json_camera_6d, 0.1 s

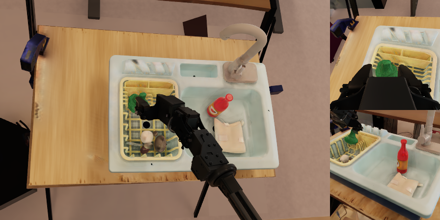R -31 -15 683, -54 -41 74, 83 -16 53, 40. Camera 780, 22 -28 -93
{"arm": {"position": [-0.031, -0.015, 0.683], "rotation": [0.095, -0.899, -0.427, 0.834, -0.162, 0.527], "gripper": 0.040}}

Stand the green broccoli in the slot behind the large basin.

{"arm": {"position": [-0.033, -0.019, 0.687], "rotation": [0.105, -0.898, -0.426, 0.839, -0.150, 0.523], "gripper": 0.039}}
